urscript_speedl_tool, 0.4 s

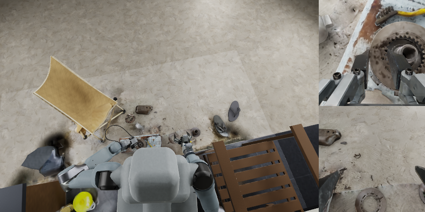R 175 1366 221, -17 62 77, 98 3 19, 101. L -183 1518 167, 51 82 27, 47 0 -88, 25. Camera 1612, 0 95 31, 100 0 0

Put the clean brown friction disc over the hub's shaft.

speedl(in_tool([0.000, 0.000, 0.000, 0.00, 0.00, 0.00]), a=5) # right
rq_move(0) # right
speedl(in_tool([-0.006, -0.001, 0.011, -0.02, -0.01, 0.00]), a=5) # left
rq_move(156) # left
